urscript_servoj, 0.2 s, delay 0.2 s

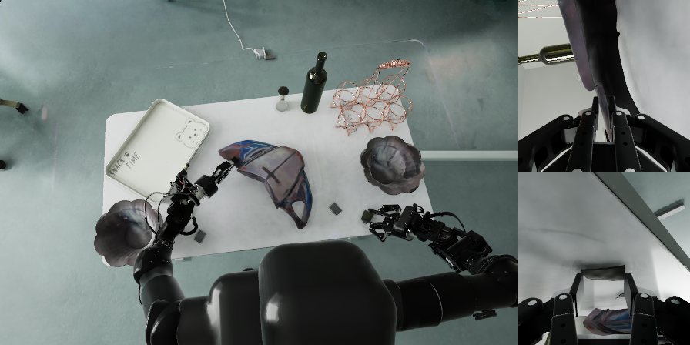R joints 11 -61 20 74 -129 -24 27, 250 -347 17, 44 55 -71, -78 63 0, 43. L joints -28 10 -45 -39 70 -26 -35, 476 118 75, 67 -72 -19, -3 22 -97, 15. Camera 74 49 1166, 31 -1 -95, -8 -100 -1
servoj([0.1880, -1.0611, 0.3575, 1.2932, -2.2502, -0.4270, 0.4716]) # right
rq_move(130) # right
servoj([-0.4892, 0.1832, -0.7816, -0.6839, 1.2190, -0.4534, -0.6062]) # left
rq_move(212) # left

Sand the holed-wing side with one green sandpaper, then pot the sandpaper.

servoj([0.1832, -1.0631, 0.3580, 1.3010, -2.2551, -0.4313, 0.4595]) # right
rq_move(153) # right
servoj([-0.4869, 0.1858, -0.7714, -0.6777, 1.2325, -0.4491, -0.5970]) # left
rq_move(255) # left
